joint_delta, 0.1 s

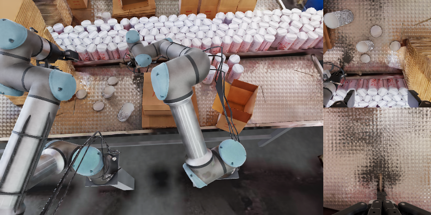R joints 114 -45 77 -129 -92 10, 647 123 18, 13 3 -99, -25 97 0, 1. L joints 72 -127 113 -104 -81 -15, 371 373 423, 50 1 -87, 0 100 1, 88. Camera -190 -13 1020, 47 0 -88, -5 -100 -2

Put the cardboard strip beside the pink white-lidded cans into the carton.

R500495499503500499499 L500500500500500500501
